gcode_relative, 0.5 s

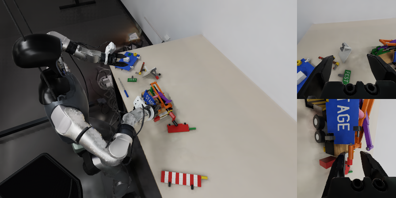R 370 -93 92, 72 38 -58, 60 7 80, 26. L 323 232 166, 93 -19 -32, -21 -98 -1, 63. Camera 117 -545 792, 26 58 -77, 92 -40 0

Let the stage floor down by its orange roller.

T1 G91 G1 X8.8 Y4.4 Z-6.7 A0.0 B0.0 C0.0 S26.2
T2 G91 G1 X0.0 Y0.0 Z0.0 A0.0 B0.0 C0.0 S62.5
